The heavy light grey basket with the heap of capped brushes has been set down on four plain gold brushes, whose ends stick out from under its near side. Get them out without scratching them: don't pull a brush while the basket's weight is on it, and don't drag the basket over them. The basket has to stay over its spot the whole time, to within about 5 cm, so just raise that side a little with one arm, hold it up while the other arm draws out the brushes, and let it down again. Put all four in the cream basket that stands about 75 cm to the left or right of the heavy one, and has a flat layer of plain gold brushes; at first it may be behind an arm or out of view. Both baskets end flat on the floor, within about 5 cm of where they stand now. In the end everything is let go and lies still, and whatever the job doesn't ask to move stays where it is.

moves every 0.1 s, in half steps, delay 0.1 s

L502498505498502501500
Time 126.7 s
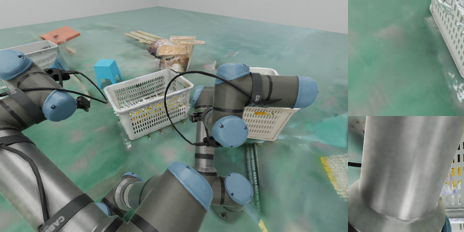C543 R536609373500557582401512492087 L398607370490587548598500521088

L508496518496512500500
L519490538489524500500
L530488559485538500500
L545488581479548503500
L558494601476556504500
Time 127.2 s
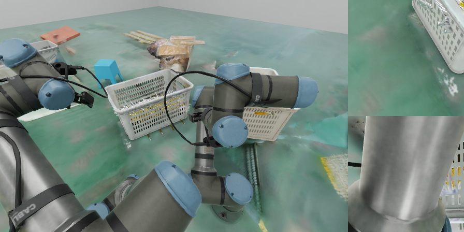C543 R536609373500557582401512492087 L402605378497591542600502504088

L579502618473564508500
L601514628474568510500
L624526633473572512500
L643538631473572512500
L660548624473570514500
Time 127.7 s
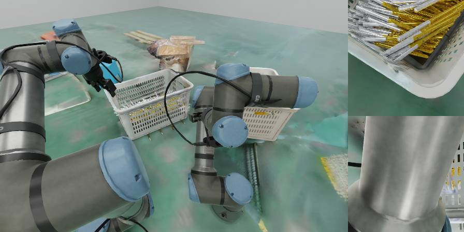C543 R536609373500557582401512492087 L423608405507598521588504453088

L667556605478564514500
L665558587482558514500
L648556563483550512500
L618544544487538510500
L575530526492524506500
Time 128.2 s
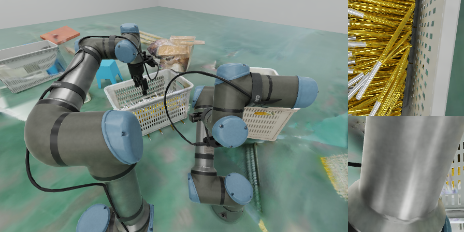C543 R536609373500557582401512492087 L459620426502600502557501418088

L533512511499510503500
L508504503
hold
hold
hold
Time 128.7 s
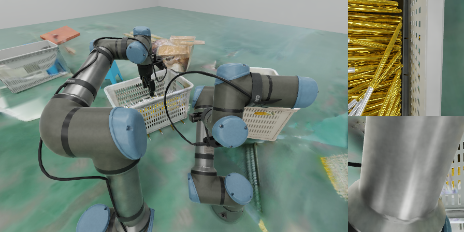C543 R536609373500557582401512492087 L466622428500600500551500414088

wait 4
R502500495497500499500
R504500481492500497500
R505500463484502494500
R498496446480502494500
R482490445479504496500
R463484451480504500500
R453482464484502503500
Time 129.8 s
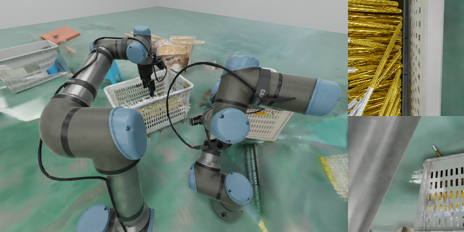C543 R535608363504567574401514492087 L466622428500600500551500414088

R454482479489502505500
R465486491
R483492497
R495496498
hold
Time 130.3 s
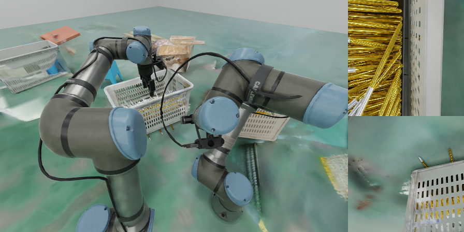C543 R528606359503572569401511492087 L466622428500600500551500414088

hold
hold
hold
R497506499
R491520500496498500500
R484540503493494499500
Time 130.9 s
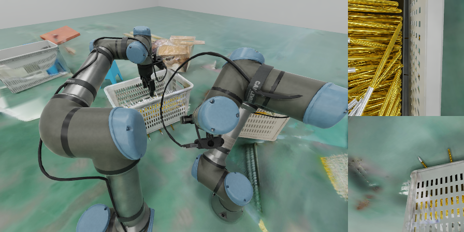C543 R527606359503572569401511492087 L466622428500600500551500414088

R475554509489492500500
R468564516490490502500
R466568526491490504500
R466568537493490505500
R472560545496490506500
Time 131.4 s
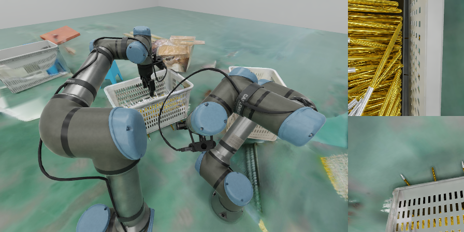C543 R520619362497577564402509485087 L466622428500600500551500414088

R479552551501492506500
R488542551502494505500
R493530544504496505500
R498518529
R499508513
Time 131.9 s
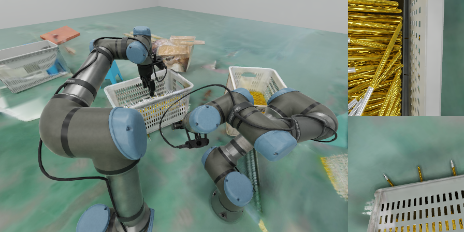C543 R516629373490577564402505479087 L466622428500600500551500414088

R502504504
hold
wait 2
L500528500
L501588497
L503642488
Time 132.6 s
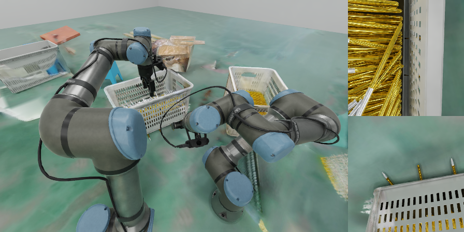C543 R516629374490576564402504479087 L466626428500600500551500414088

L503632483
L501570488
L501518497
hold
hold
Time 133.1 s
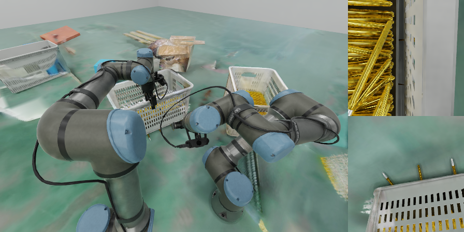C543 R516629374490576564402504479087 L466645426500600500551500414088

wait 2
R500500500500500500485 L500498500500502500473
R500500500500500500485 L500498500500502500473
R500500500500500500485 L500496500498502501460
L500496500500500500472
L498498501500500500460
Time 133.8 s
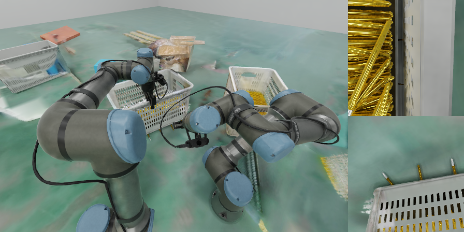C543 R516629374490576564402504479072 L466644426500600500550500413054

L498502501500500500473
L500498500500500500461
L500498500500500500477
L500498500500500500481
L500498500499500498490
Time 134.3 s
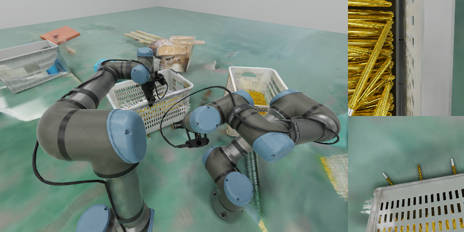C543 R516629374490576564402504479072 L466644426500600500550500413010

L500498500499500498490
L500498500497500499490
L499496503
L498494505
L497490508497500499490
